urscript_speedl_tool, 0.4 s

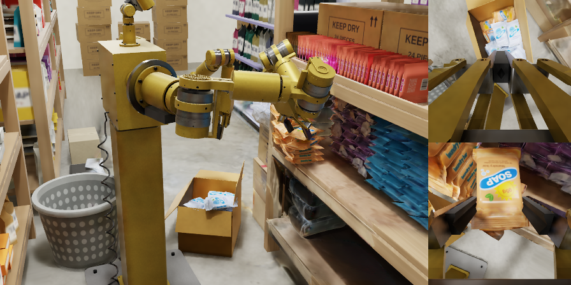R 326 570 1648, 43 82 39, 68 -1 -74, 68. L 22 677 1947, -11 98 19, 89 18 -41, 0. Camera 687, 0 34 94, 100 0 0

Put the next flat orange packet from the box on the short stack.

speedl(in_tool([-0.008, 0.001, 0.008, 0.00, 0.00, 0.00]), a=5) # right
rq_move(86) # right
speedl(in_tool([0.000, 0.000, 0.000, 0.00, 0.00, 0.00]), a=5) # left
rq_move(255) # left
